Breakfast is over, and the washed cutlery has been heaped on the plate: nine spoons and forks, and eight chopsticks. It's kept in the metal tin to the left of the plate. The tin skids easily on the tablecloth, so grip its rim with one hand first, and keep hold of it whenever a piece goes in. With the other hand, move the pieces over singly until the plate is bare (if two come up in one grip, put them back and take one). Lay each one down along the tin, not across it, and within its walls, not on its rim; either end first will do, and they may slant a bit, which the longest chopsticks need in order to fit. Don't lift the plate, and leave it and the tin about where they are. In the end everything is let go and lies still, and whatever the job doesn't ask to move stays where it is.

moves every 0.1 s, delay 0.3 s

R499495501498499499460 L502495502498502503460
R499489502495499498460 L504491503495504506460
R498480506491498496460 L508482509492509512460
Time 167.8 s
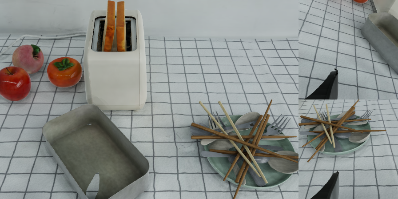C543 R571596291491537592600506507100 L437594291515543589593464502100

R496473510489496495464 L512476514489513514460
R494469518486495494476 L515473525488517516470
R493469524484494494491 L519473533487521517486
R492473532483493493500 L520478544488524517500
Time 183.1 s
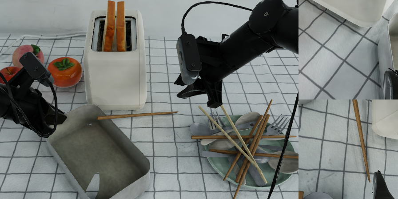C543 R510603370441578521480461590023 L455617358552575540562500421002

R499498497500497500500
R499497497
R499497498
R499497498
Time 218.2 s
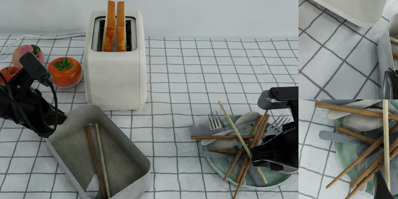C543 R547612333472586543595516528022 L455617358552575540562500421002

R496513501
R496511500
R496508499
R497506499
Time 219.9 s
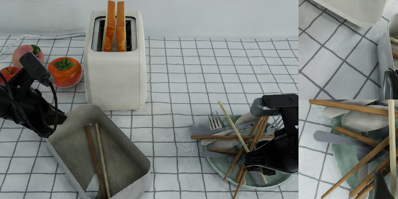C543 R546616333472586542595516528022 L455617358552575540562500421002

R500500500500500500477
R500500500500500500477
R500500500500500500491
hold
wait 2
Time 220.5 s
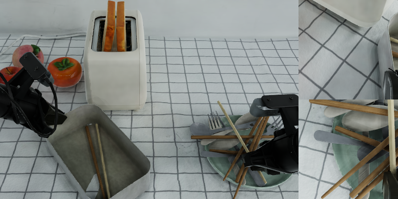C543 R546616333472586542595516528004 L455617358552575540562500421002

R501490500
R501479501
R503461503500500498497
R504447506500499496497
R509450511498497487497
R513460514496495479497
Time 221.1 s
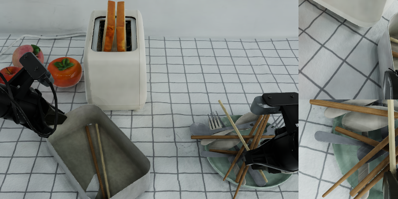C543 R546612334473587542595516528004 L455617358552575540562500421002

R512477509497496482497
R510491503497499489497
R506499498498500496497
R502500498
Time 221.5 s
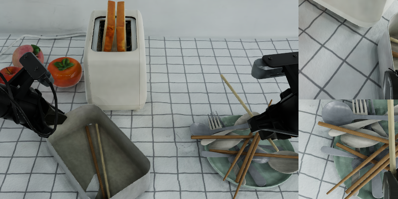C543 R548598339485590540595501532004 L455617358552575540562500421002

hold
hold
hold
hold
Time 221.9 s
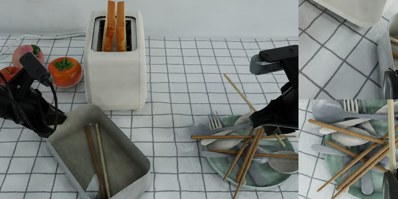C543 R549598339488591539595499532004 L455617358552575540562500421002

hold
hold
hold
hold
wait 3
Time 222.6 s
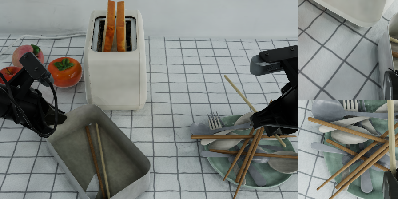C543 R549598338488592538595499532004 L455617358552575540562500421002

R488500497
R475501493499500501497
R454502486498500502497
R440504482498501503497
R429507479497502504497
R425508479497502504497
R423508482497502504497
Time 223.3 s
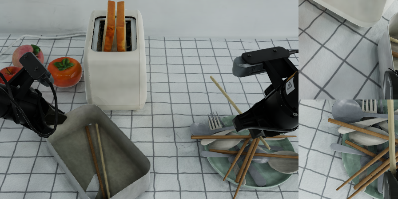C543 R536598335486592538594500534004 L455617358552575540562500421002

R423508483497502503497
R422509487498502503497
R422510490498502502497
R428511494498502502497
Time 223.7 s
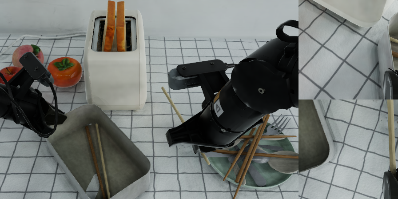C543 R510600328483592535594505533004 L455617358552575540562500421002

R433511495497502502497
R452515497498502501497
R468518498
R486524499
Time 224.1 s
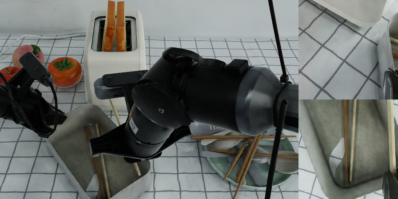C543 R484603326480592534594508532004 L455617358552575540562500421002

R495527501
R498529502
R498531502
R499531501
